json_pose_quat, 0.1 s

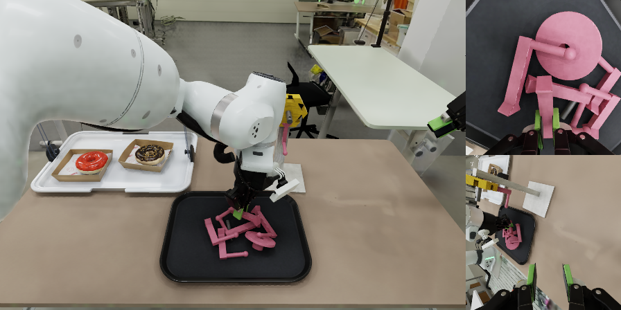R 461 -465 256, 9 68 -73, 27 -72 -64, 39. L 401 -20 35, -18 14 -97, -72 66 22, 16. Camera -56 14 581, 79 -2 -62, -1 -100 2
{"right": {"position": [0.461, -0.465, 0.256], "rotation": [0.356, -0.923, -0.111, -0.094], "gripper": 0.039}, "left": {"position": [0.401, -0.020, 0.035], "rotation": [0.053, 0.402, -0.909, -0.099], "gripper": 0.016}}

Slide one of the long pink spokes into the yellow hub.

{"left": {"position": [0.400, -0.018, 0.071], "rotation": [0.052, 0.402, -0.909, -0.102], "gripper": 0.000}}
